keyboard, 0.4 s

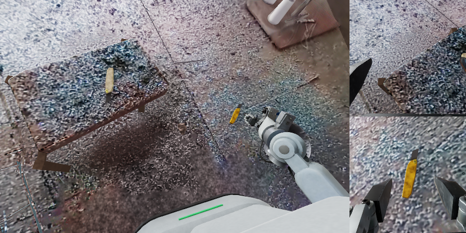R 465 716 273, 13 78 62, 96 6 -29, 54. L -373 344 256, 10 60 79, 99 0 -12, 101. Camera 864, 15 93 33, 99 -16 0

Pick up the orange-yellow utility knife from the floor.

R> a21 f55 s1 k5 e9 l2 x1
